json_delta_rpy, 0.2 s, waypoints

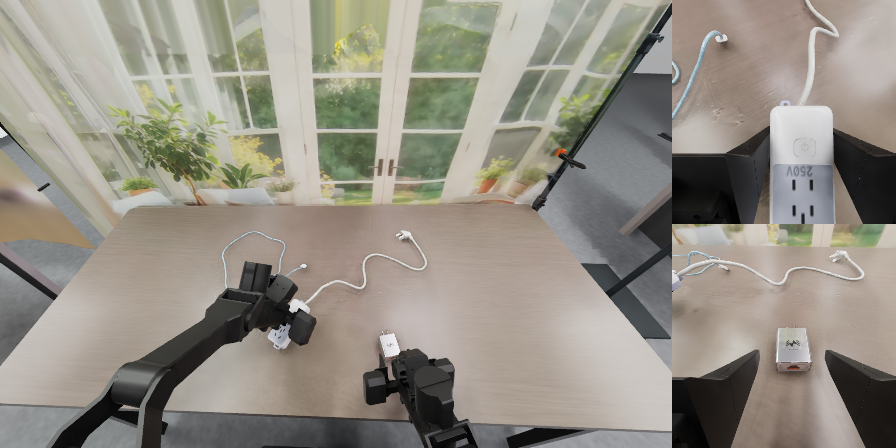R 321 -139 50, 84 19 -51, 20 -98 -2, 64. L 416 104 57, 45 -42 -79, -53 -83 14, 46. Camera 92 -4 693, 72 2 -70, 4 -100 1

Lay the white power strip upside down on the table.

{"right": {"position": {"x": -4.2, "y": 7.3, "z": 9.8}, "rotation": {"roll": 6.3, "pitch": 0.3, "yaw": -0.5}}, "left": {"position": {"x": -12.2, "y": -6.1, "z": 6.5}, "rotation": {"roll": -5.6, "pitch": 0.3, "yaw": 6.5}, "grip": 0.39}}
